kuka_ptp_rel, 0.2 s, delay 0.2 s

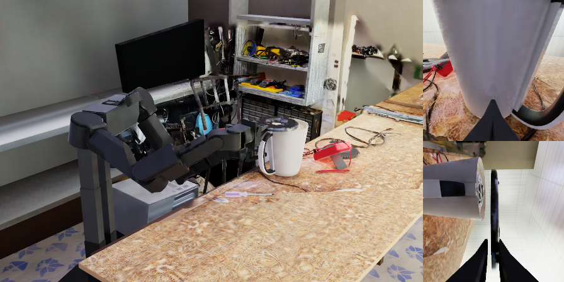R joints -76 18 39 -60 40 30 -41, 775 -45 235, 42 91 0, 1 0 100, 12. L joints 35 -2 -23 91 1 25 -35, 733 122 68, 100 4 1, 4 -100 0, 0. Torso joints 80. Base. Camera 1216 -1732 820, -34 88 -34, 93 36 0

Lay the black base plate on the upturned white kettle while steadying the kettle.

R: PTP_REL {A1 -0.99, A2 -1.89, A3 0.81, A4 3.15, A5 0.54, A6 -1.17, A7 -1.81}
R: GRIP(0.0)
L: PTP_REL {A1 0.00, A2 -0.12, A3 -0.23, A4 0.00, A5 0.00, A6 0.20, A7 0.00}
SET_base({forward 0.0, left 0.0, turn_left 0.10})
